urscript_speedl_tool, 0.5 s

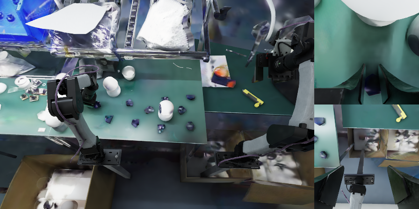R 438 561 426, 1 88 47, 100 0 -2, 87. L -413 867 481, -55 83 -5, -2 4 100, 26. Camera 886, -1 87 49, 100 1 0

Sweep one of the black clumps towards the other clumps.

speedl(in_tool([0.000, 0.000, 0.000, 0.00, 0.00, 0.00]), a=5) # right
rq_move(0) # right
speedl(in_tool([-0.078, 0.007, -0.051, -0.08, -0.04, 0.10]), a=5) # left
rq_move(179) # left
